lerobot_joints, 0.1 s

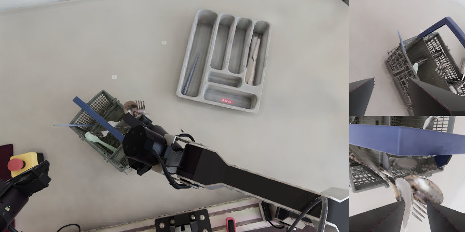R joints 59 96 73 -23 20 -82, 295 56 202, 64 34 -69, 47 53 70, 24. L joints 25 49 48 -56 26 0, 229 308 219, 64 -18 -75, 15 -92 35, 39. Camera 147 -1 762, 26 -5 -96, -19 -98 0
{"right_j1.pos": 58.8, "right_j2.pos": 95.8, "right_j3.pos": 72.6, "right_j4.pos": -23.2, "right_j5.pos": 20.3, "right_j6.pos": -82.5, "right_grip.pos": 28, "left_j1.pos": 24.7, "left_j2.pos": 48.9, "left_j3.pos": 47.9, "left_j4.pos": -55.8, "left_j5.pos": 25.7, "left_j6.pos": -0.5, "left_grip.pos": 44}

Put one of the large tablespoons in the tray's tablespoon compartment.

{"right_j1.pos": 57.5, "right_j2.pos": 96.8, "right_j3.pos": 72.0, "right_j4.pos": -21.7, "right_j5.pos": 19.8, "right_j6.pos": -82.8, "right_grip.pos": 29, "left_j1.pos": 24.7, "left_j2.pos": 48.9, "left_j3.pos": 47.9, "left_j4.pos": -55.8, "left_j5.pos": 25.7, "left_j6.pos": -0.5, "left_grip.pos": 46}
